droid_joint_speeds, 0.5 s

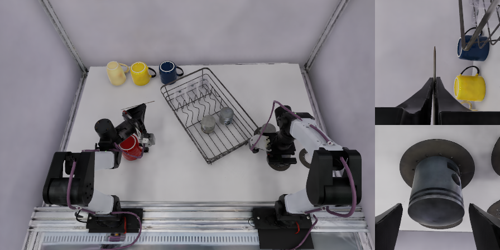R joints -1 85 51 -58 0 -91, 230 -340 57, -2 0 -100, 100 1 -2, 76. L joints -1 86 21 63 46 84, 375 200 186, 68 -73 -1, -10 -7 -99, 2. Camera -156 7 954, 51 3 -86, 0 -100 -3

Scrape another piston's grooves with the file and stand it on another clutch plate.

[0.13, 0.15, 0.86, -0.71, -0.01, 0.68, 0.12, 0.00, 0.00, 0.00, 0.00, 0.00, 0.00, 1.00]
